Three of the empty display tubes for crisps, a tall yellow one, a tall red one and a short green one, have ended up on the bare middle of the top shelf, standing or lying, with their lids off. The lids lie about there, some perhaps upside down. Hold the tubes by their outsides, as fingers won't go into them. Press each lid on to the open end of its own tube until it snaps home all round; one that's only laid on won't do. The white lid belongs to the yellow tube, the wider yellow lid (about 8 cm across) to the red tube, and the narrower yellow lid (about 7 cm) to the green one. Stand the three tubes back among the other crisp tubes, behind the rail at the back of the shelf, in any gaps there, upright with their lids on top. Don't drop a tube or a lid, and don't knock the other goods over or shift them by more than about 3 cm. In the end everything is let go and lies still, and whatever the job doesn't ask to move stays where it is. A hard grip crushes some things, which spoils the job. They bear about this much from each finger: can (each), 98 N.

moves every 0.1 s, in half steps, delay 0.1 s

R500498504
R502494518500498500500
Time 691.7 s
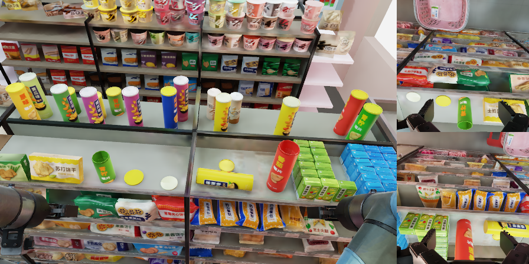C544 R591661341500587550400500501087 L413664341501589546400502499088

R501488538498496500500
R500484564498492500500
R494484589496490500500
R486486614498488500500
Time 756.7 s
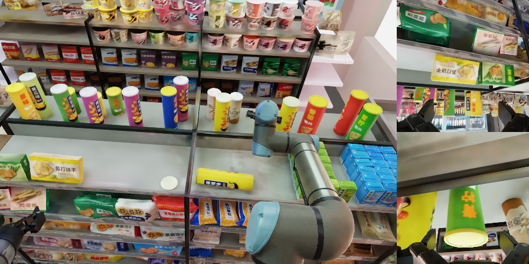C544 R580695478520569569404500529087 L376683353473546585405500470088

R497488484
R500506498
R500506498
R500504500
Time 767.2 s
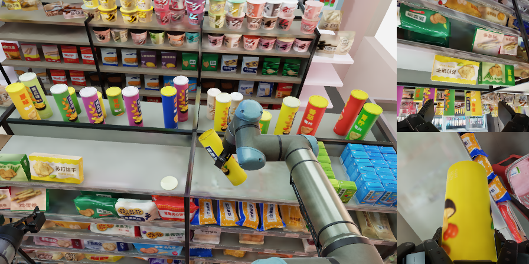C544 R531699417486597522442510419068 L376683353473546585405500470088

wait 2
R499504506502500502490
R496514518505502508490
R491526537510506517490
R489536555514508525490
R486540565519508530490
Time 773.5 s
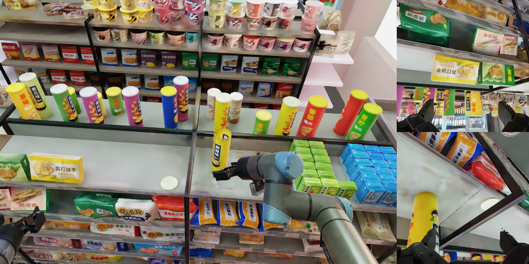C544 R527695400452572550418484444087 L376683353473546585405500470088

R481496419484520495500
R493498460494508497500
R499502490
hold
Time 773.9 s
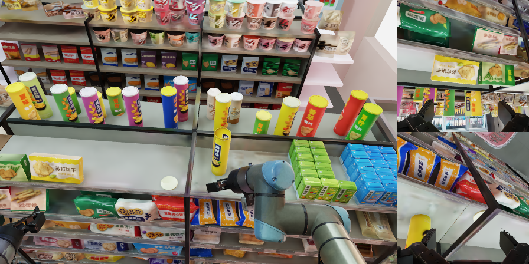C544 R523694387460578547412482456087 L376683353473546585405500470088

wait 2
R498502502498502500500
R495506512494508499500
R490510527490514495500
R486514541487522493500
R480518552485528489500
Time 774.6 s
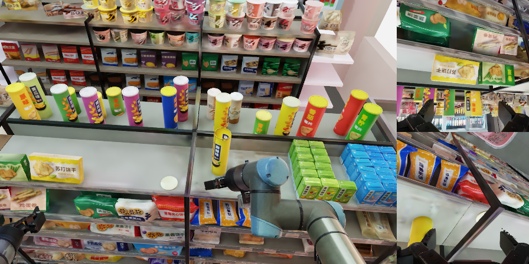C544 R522695390464581546410482461087 L376683353473546585405500470088

R473522561483534489500
R462526568485540485500
R452528570489544485500
R442526571492548483500
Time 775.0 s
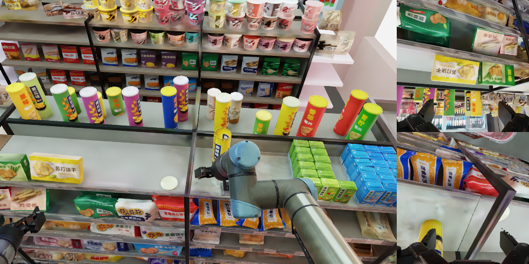C544 R516700403483588544402488487087 L376683353473546585405500470088

R434524570496548482500
R423522567503548484500
R415520560509546483500
R410518552515544485500
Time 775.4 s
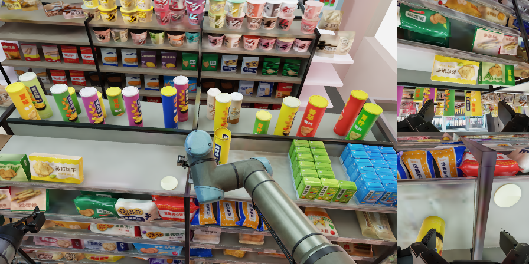C544 R505703413504589546401497514087 L376683353473546585405500470088

R407514542519540486500
R410512532521536490500
R416508523519530492500
R429506514518524494500
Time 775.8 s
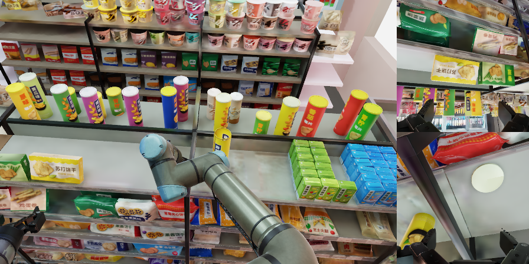C544 R488706421523582553407501538087 L376683353473546585405500470088

R445504509514518495500
R466502503510512497500
R484500503504506500500
R496500500
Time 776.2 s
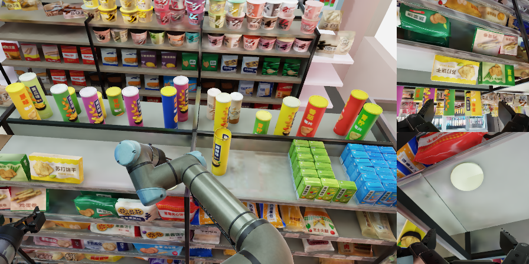C544 R479706422531577556412500548087 L376683353473546585405500470088

hold
hold
hold
R500532504
R498602504
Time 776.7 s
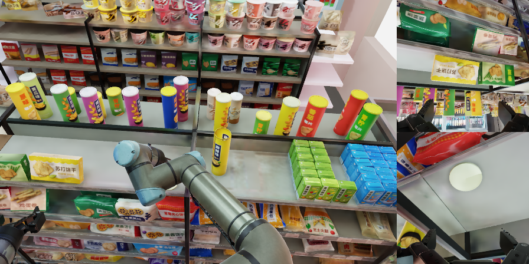C544 R479707422531577556412500548087 L376683353473546585405500470088

R500664502
R502656496
R502584496
R500526498
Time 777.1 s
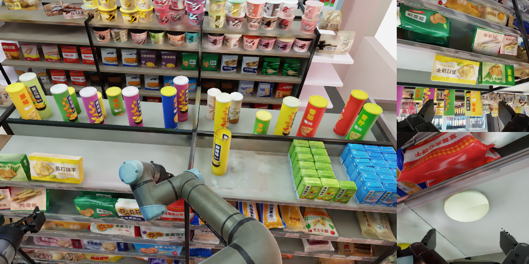C544 R479730422531577556412500548087 L376683353473546585405500470088

hold
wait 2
R500512500
R500522500
R500528498
